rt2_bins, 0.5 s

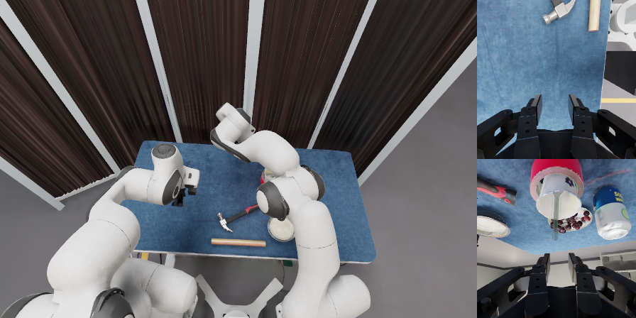R 591 -99 190, -30 -74 -61, 93 -37 0, 25. L 328 260 225, 0 0 -100, -100 -5 0, 34. Camera -94 16 1158, 57 3 -82, 9 -100 3

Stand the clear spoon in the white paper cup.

1 128 128 128 128 128 128 180 128 128 128 128 128 128 153
